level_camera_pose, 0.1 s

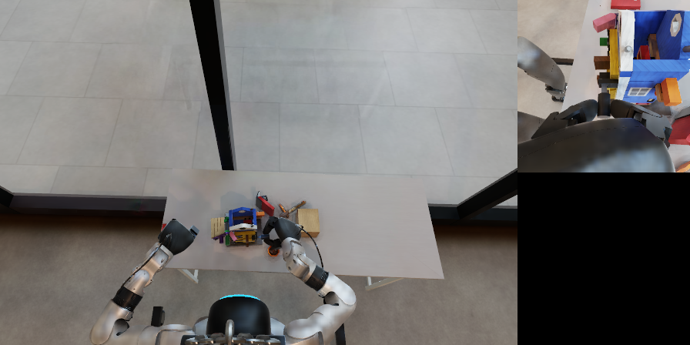R 42 1002 272, -67 74 -8, -8 3 100, 14, tips -19 78 127, -19 97 121, -51 43 53. L -219 938 250, -11 96 26, 81 -6 58, 0, tips 18 80 121, 12 81 120, 47 33 51. Camera 1110, 1 89 45, 100 -2 0
R510750318433574492492503600014t500500500i500500500m500500500 L445735312489596526581494558000t500500500i500500500m500500500

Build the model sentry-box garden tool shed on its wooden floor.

R510750318434575492491503600000 L445734313489596526581494558000
